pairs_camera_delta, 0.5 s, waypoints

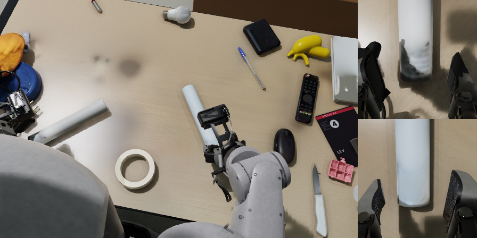R 100 67 843, -22 -18 96, 94 -32 16, 61. L -379 46 841, 46 5 88, 54 78 -32, 61. Camera 846, 3 -40 -92

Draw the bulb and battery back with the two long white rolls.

R: position x=-1 y=+7 z=+18 rotation rx=-0.4 ry=-0.1 rz=+0.0 grip=-7 | L: position x=-1 y=+7 z=+18 rotation rx=+0.1 ry=+0.2 rz=+0.4 grip=-7
